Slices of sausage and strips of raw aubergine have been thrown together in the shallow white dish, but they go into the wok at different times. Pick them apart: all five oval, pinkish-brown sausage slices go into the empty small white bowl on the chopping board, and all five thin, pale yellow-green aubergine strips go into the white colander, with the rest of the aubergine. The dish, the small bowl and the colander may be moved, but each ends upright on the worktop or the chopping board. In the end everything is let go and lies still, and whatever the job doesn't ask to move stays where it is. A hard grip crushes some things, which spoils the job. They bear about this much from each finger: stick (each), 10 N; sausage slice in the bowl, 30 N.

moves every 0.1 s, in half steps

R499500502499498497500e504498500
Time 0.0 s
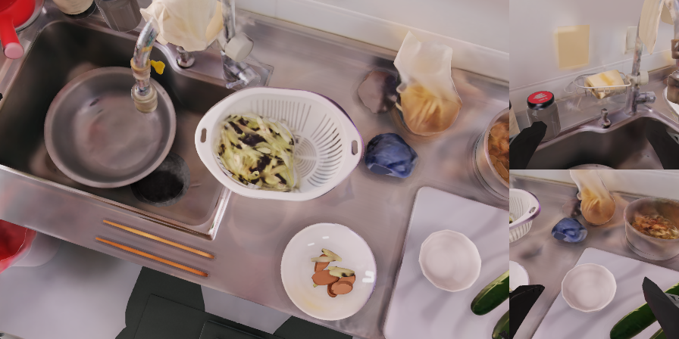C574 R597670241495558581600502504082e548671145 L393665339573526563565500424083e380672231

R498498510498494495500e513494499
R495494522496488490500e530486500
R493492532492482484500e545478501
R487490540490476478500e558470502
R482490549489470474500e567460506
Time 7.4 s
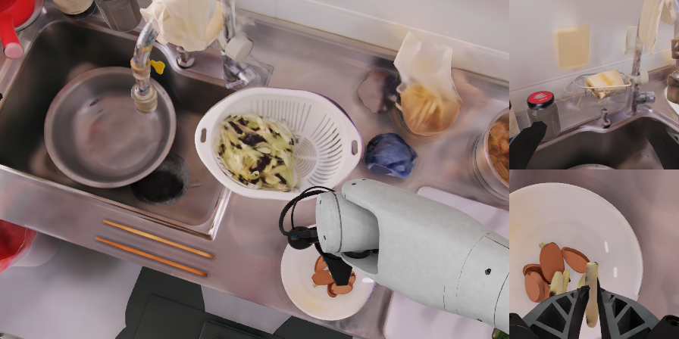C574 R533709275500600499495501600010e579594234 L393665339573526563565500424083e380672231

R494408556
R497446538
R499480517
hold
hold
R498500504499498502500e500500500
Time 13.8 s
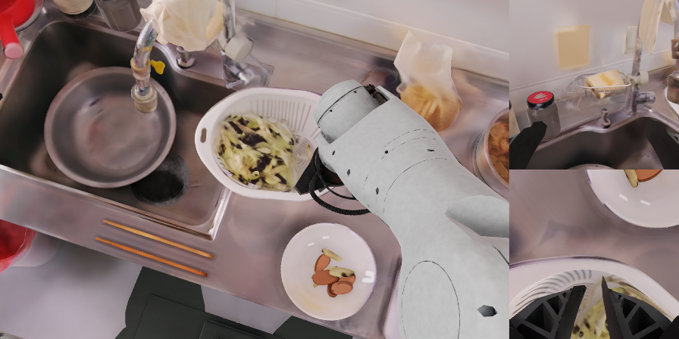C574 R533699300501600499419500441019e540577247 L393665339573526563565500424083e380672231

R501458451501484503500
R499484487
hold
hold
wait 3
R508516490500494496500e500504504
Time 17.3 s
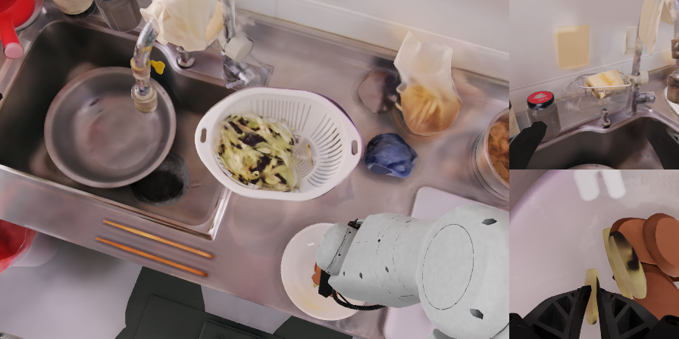C574 R541732272506599511451512414009e548588253 L393665339573526563565500424083e380672231

hold
hold
R500488500
R500476500
R499440508497500503500
R496410514493500506500
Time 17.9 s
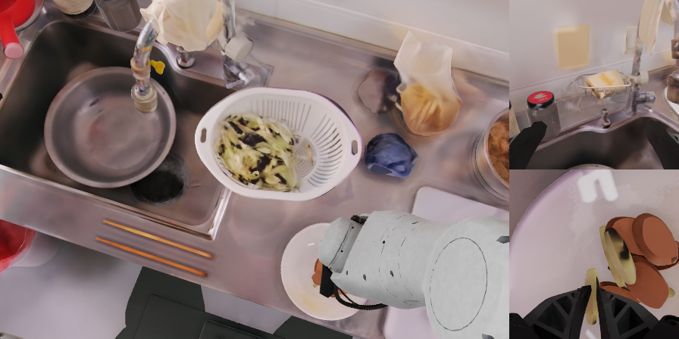C574 R540724271505600507451509413009e547582249 L393665339573526563565500424083e380672231

R496396535494500504500
R493398543494500504500
R490400554493500506500
R490404559493500506500
R495442543
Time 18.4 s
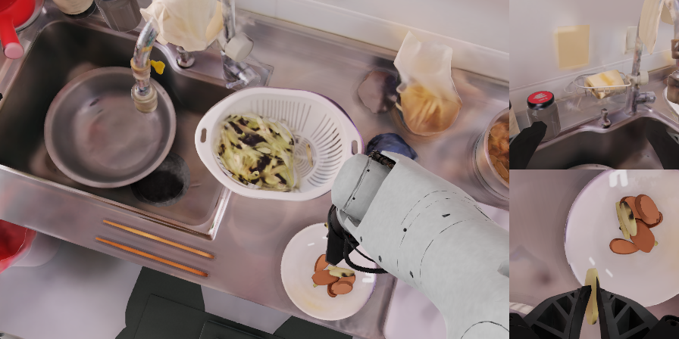C574 R538701281500600499451499413009e544569238 L393665339573526563565500424083e380672231

R500480520
hold
hold
R504500506501504498500e497502503
R511502526502514496500e492508514
R521504554503528493500e486518529
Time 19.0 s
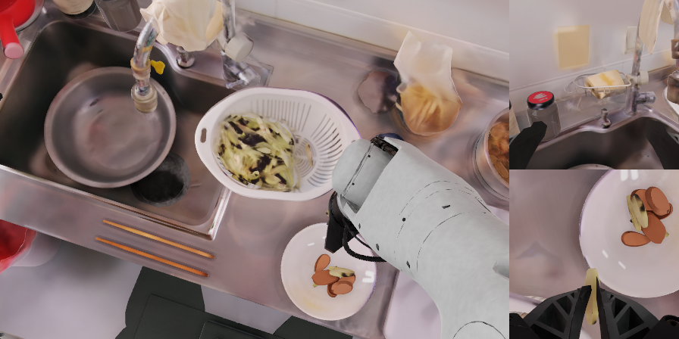C574 R539699286501600500444501417009e543570239 L393665339573526563565500424083e380672231

R527506576504540491500e479528539
R523506590506546492500e474536547
R514506595506550492500e468542551
R499508595504550495500e465548553
R478508593503546499500e464552550
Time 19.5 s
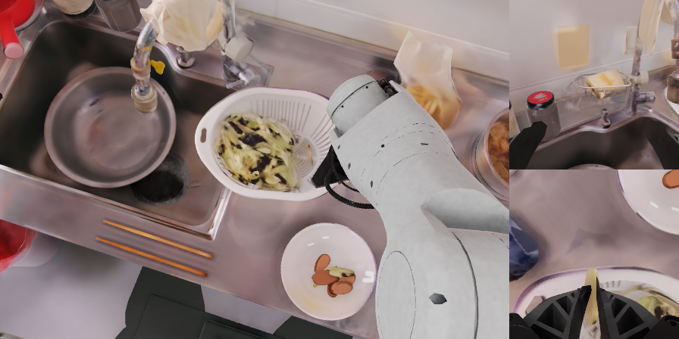C574 R541701308507600501414506449009e535579250 L393665339573526563565500424083e380672231

R463508584501542503500e466552544
R450508572501534507500e467550538
R448506556501526509500e472542530
R456504542501518509500e478532521
R472502525500510504500e486522512
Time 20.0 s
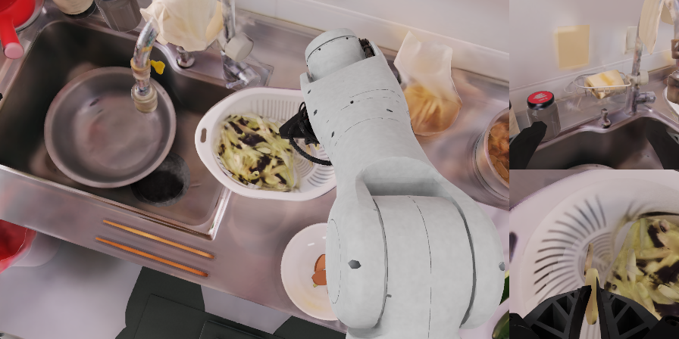C574 R528702322500600500404500472009e528589258 L393665339573526563565500424083e380672231

R492502510e495510507
hold
hold
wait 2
R497534497e501518509
R494608484e498554525
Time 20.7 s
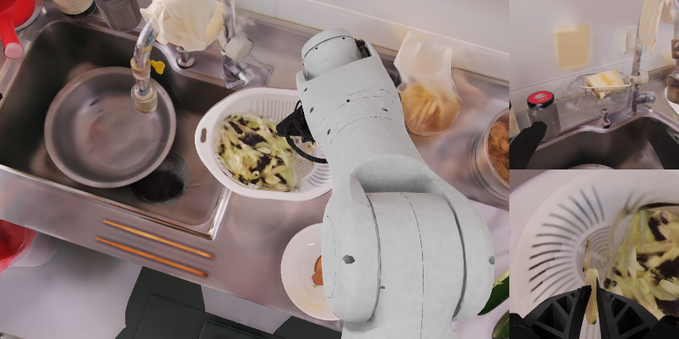C574 R528707323500600501404501473009e528592259 L393665339573526563565500424083e380672231

R489664463497502501500e493584536
R493644454e493574527
R499570471e497536512
R502516494
hold
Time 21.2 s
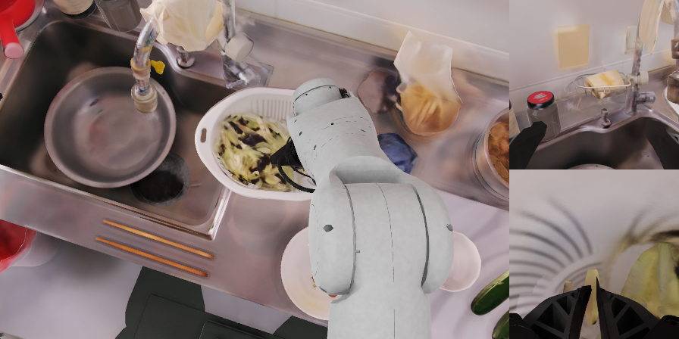C574 R526728317500600499404500474009e527604264 L393665339573526563565500424083e380672231

hold
hold
hold
R502500501500502500514
R502500501500502500514
R503500499500500500508
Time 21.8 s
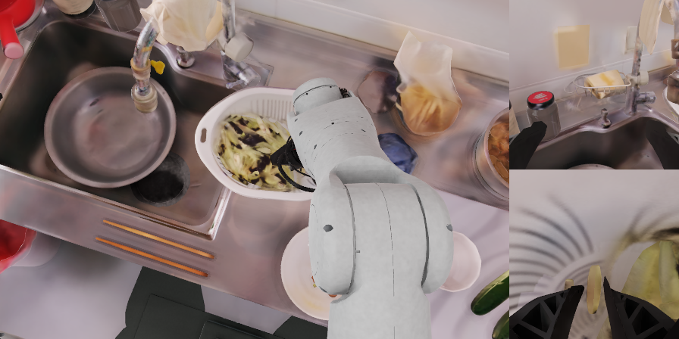C574 R526728318500600500403500474022e527604264 L393665339573526563565500424083e380672231

hold
hold
hold
R500484500
R500470500
R501440487502488501500
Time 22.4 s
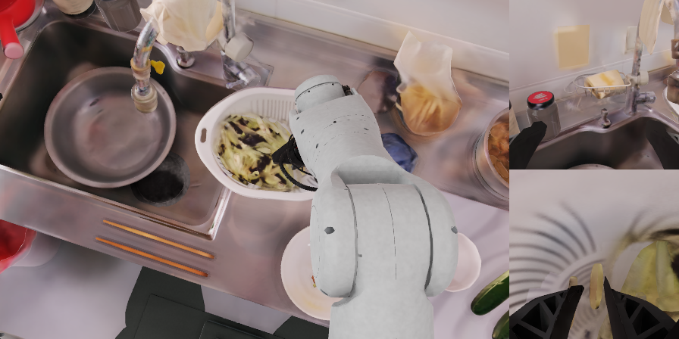C574 R527724317500600499404500473022e527600262 L393665339573526563565500424083e380672231

R502420470500476500500e529422467
R506414455500474500500e538414455
R502422442501474503500
R505432431502470501500
R510436428500470500500
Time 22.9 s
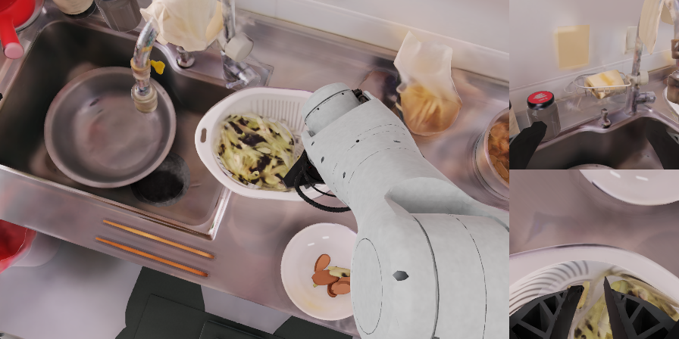C574 R529706303500600500414500449022e533581252 L393665339573526563565500424083e380672231

R510440424499472502500
R510442424500472500500
R505464452500484500500
R497486486e511488483
hold
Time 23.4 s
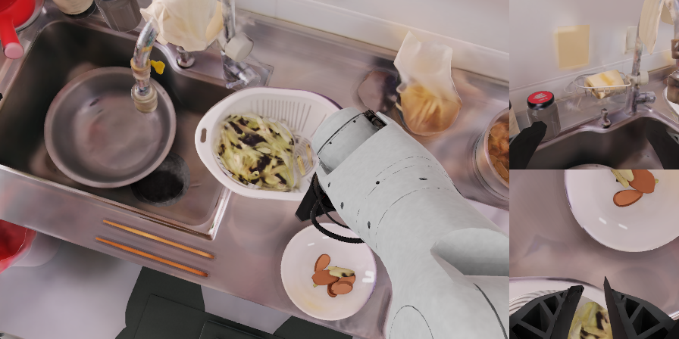C574 R531697292500600500422500437022e535570241 L393665339573526563565500424083e380672231

hold
hold
hold
R504508495501496498500e499502502
R518526484501484492500e498504506
R529548467501466487500e493508512
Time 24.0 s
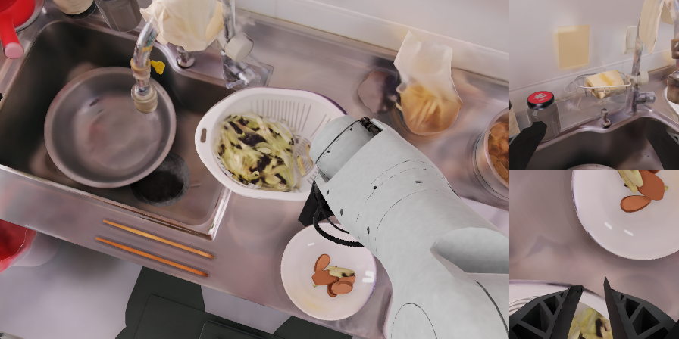C574 R533700291504600502428504430022e535571242 L393665339573526563565500424083e380672231

R532562450501454487500e489512515
R523568434499446491500e488514519
R507568421494442498500e488516519
R492562410492444503500e488516519
R481550410492452510500e489514517
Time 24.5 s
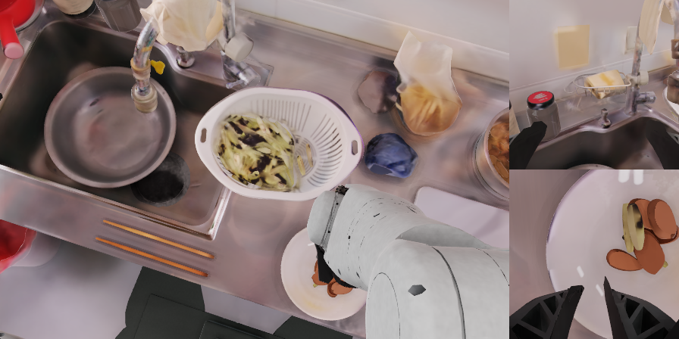C574 R535716274504600504471505404022e533574246 L393665339573526563565500424083e380672231

R478536417489464511500e490512513
R486520444492478508500e494508508
R495508476497492503500e497504503
R502502494
hold
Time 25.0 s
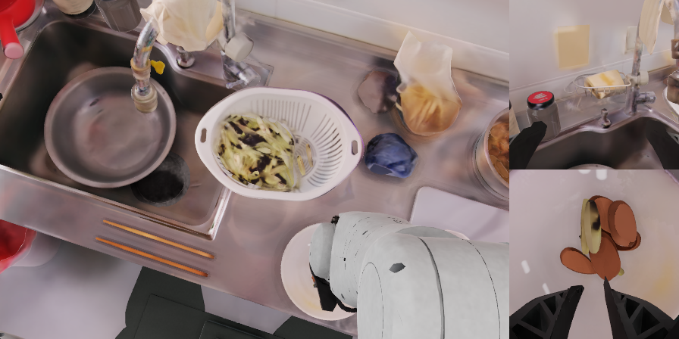C574 R533719265500600500484500401022e532576248 L393665339573526563565500424083e380672231

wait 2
R512504498
R521508496500496500500
R526510496
R528510496500498500500
R525510497e524508504
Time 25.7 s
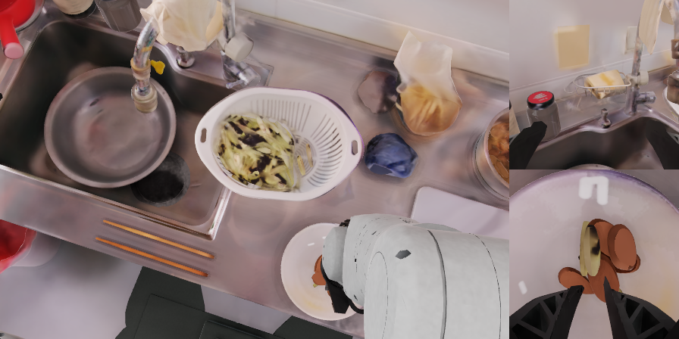C574 R538721264500600500487500401022e533577249 L393665339573526563565500424083e380672231

R524512499500496500500e526510505
R515520500
R504526500
R498530499
R500522500
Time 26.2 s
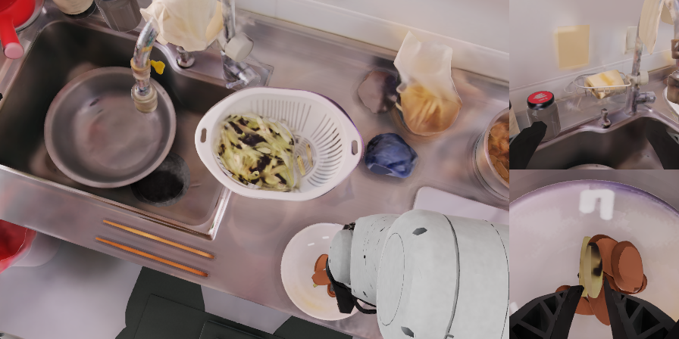C574 R540727264500600500488500401022e537582252 L393665339573526563565500424083e380672231

R500512500
R502506501
R502504501502500501488
R502502501500500500488
R498500499500502500493
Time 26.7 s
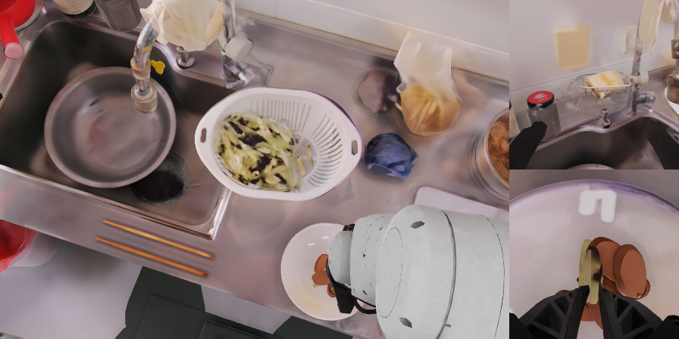C574 R541728264500600500488500401012e537583253 L393665339573526563565500424083e380672231

hold
hold
hold
R498488499
R500476500
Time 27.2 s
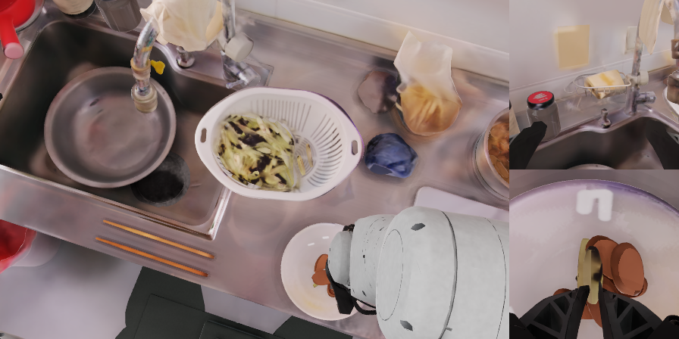C574 R541727263500600500488500401012e537581251 L393665339573526563565500424083e380672231

R498440514
R495412528
R490406554
R486412566
R485418578
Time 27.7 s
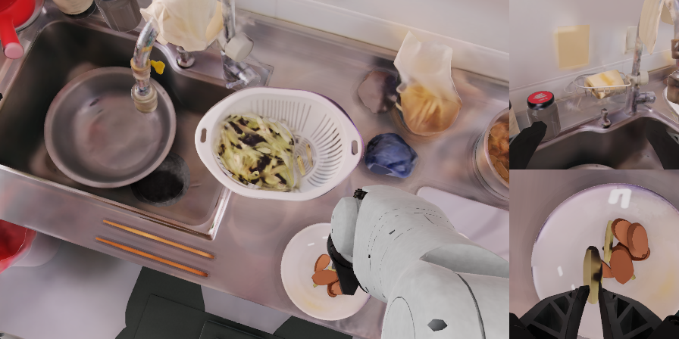C574 R538707272500600498488498401012e533569241 L393665339573526563565500424083e380672231

R488422582
R493454553
R497484523
R500500500
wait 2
R501500509501502498500e501502503
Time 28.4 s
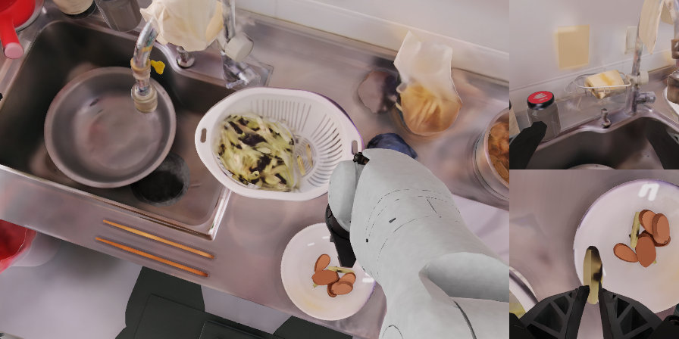C574 R537699281500600500487500401012e532567238 L393665339573526563565500424083e380672231

R503502534503510497500e504510512
R502504568507518494500e506520526
R502504594509528493500e511532537
R494506608510536496500e514540545
R489506610508542497500e515548547
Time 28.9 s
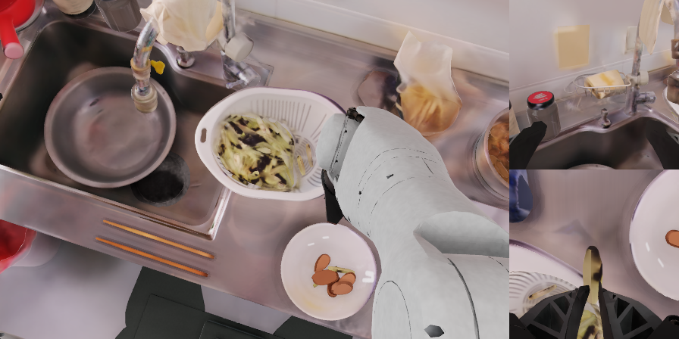C574 R538700301507600506464508407012e534574246 L393665339573526563565500424083e380672231

R481506603506546500500e514554549
R472508592502548505500e514558545
R468508576499548508500e513558542
R464508561497544512500e511556537
R466506544495536511500e510548528
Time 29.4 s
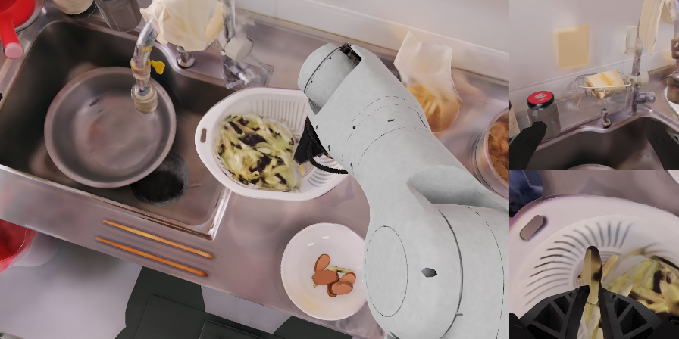C574 R531701320504600502428504430012e537587256 L393665339573526563565500424083e380672231

R472504530494528510500e508538523
R480504517497518507500e505524513
R492502510499508502500e502510505
hold
hold
